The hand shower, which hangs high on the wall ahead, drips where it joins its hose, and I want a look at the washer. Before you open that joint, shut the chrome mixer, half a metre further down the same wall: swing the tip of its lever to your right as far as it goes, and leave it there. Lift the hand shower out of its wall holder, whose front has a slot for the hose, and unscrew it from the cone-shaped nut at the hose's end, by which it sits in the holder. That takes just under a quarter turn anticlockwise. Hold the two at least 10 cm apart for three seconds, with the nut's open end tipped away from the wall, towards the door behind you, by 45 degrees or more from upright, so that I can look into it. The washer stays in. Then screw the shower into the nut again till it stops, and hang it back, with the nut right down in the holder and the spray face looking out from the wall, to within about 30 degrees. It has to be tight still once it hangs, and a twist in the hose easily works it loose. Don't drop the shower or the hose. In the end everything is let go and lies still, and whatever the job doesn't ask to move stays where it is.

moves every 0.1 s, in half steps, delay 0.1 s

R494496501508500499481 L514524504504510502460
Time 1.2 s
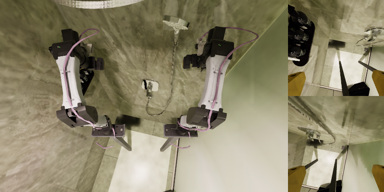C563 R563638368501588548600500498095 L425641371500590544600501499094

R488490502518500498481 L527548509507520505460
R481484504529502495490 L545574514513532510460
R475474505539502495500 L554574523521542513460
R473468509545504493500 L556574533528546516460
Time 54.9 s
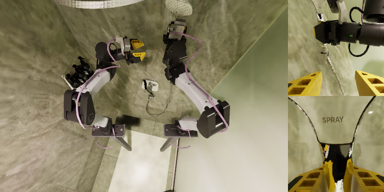C563 R537596395528468590595498470028 L497615376598485512515525405046

R495534511491500495490
R494532519491500495490
R492532519491500493490
R490532519491498493490
R490532519491498493490
R488532519491498493490
R490532519491498493490
R490532519491498493490
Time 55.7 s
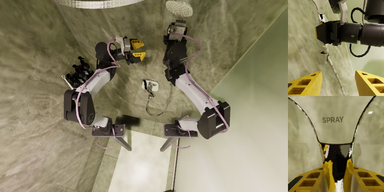C563 R537596395528467590595498470028 L497615376598485512515525405046

R490530517491498495490
R490526513493498495490
R493526511493500495490
R493520507494500497490
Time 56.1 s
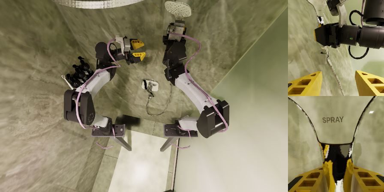C563 R536598396527469591595496470028 L497615376598485512515525405046

R494512503
R498506502
R500506500
R500504500
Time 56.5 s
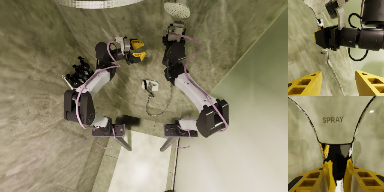C563 R536599397527469591595495470028 L497615376598485512515525405046

R500504500
R500504500
R500504500
R500504500
R500504500
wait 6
R499526506494500497490
R499548512493502493490
R499566522485506492490
R500576532479508489490
R501570538475512491490
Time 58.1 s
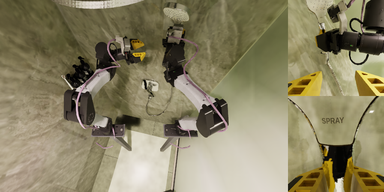C563 R536602397527468591595496470028 L497615376598485512515525405046

R505574545471516492490
R500576536479516487490
R495572524490516483490
R490570517497516479490
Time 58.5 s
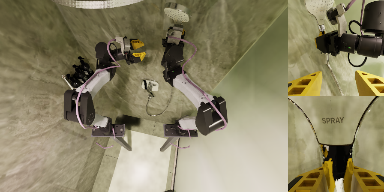C563 R537604397532467589594499466028 L497615376598485512515525405046

R488562513497516479490
R491538507498514484490
R496516503499510490490
R495518507495508491490
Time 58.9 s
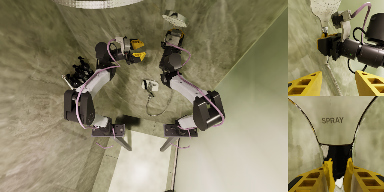C563 R537604396535458584592500462028 L497615376598485512515525405046

R495518509491506491490
R495518509491506491490
R495518509491506491490
R495518509491506491490
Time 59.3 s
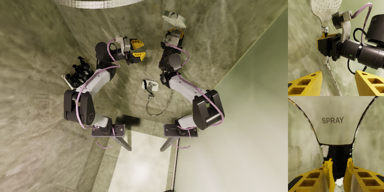C563 R537604396535457583592500461028 L497615376598485512515525405046

R495518509491506491490
R497518510491504493490
R497518510491504493490
R497518510491502493490
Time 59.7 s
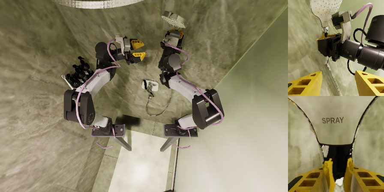C563 R536604395536457583592499460028 L497615376598485512515525405046

R497516510491502493490
R497516510491502495490
R497516510491502495490
R497516510491502495490
R497516508493502495490
R499514508493502495490
R499514508493502495490
R499514508492502497490
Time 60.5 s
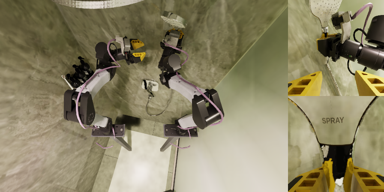C563 R536604396536457583591498460028 L497615376598485512515525405046

R499514506492502497490
R499512508494500497490
R497512508494500497521
R497512506494500497521
R497512506494500497519
R503480490511496507500
R502466486519494512500
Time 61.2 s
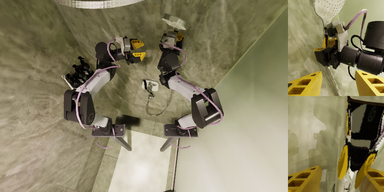C563 R536611398536464586589487457048 L497615376598485512515525405046

R502464486519492512500
R502464486519494510500
R493474459517486508519
R486486432515480506519
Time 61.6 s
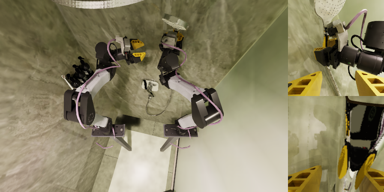C563 R535610398535463586590489459057 L497615376598485512515525405046

R479506397512472501510
R475514378510468501500
R477514390506470499500
R481514409504476499500
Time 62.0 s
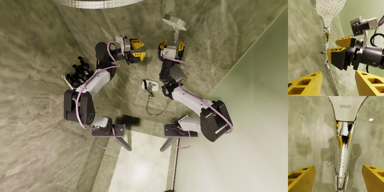C563 R531612380519459589596491475066 L497615376598485512515525405046

R490512450500488496500
R492516481497496496500
R498512500495502493500
R498512502495502495500
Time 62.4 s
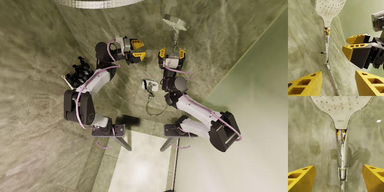C563 R529612374514457589598492481066 L497615376598485512515525405046

R500510502497502496500
R500508500
R500508500
R500504500
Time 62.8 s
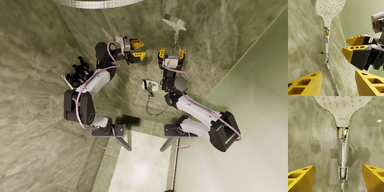C563 R529613374513458590598490481066 L497615376598485512515525405046

hold
hold
hold
hold
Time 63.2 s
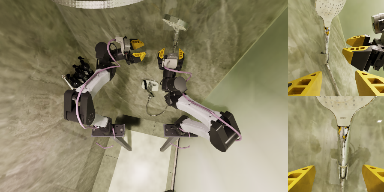C563 R529614374513458590598489481066 L497615376598485512515525405046

hold
hold
hold
hold
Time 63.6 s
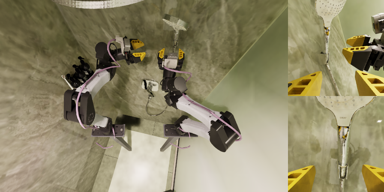C563 R529614374513458590598490481066 L497615376598485512515525405046

hold
hold
hold
hold
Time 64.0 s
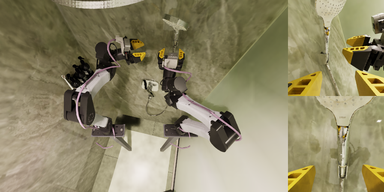C563 R529614374514458590598490481066 L497615376598485512515525405046

hold
hold
hold
hold
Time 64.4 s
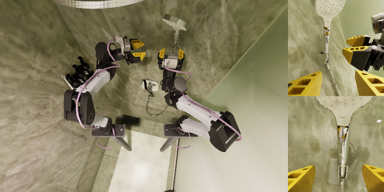C563 R529614374514458590598490481066 L497615376598485512515525405046

done
